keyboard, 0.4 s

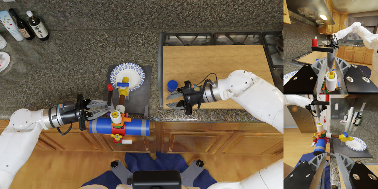R 60 828 422, -86 50 6, 7 -1 100, 23. L -178 741 365, 98 3 21, 21 -1 -98, 21. Camera 1031, -6 87 49, 100 7 0

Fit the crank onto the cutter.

L> d4 f5 s2 l1 x21
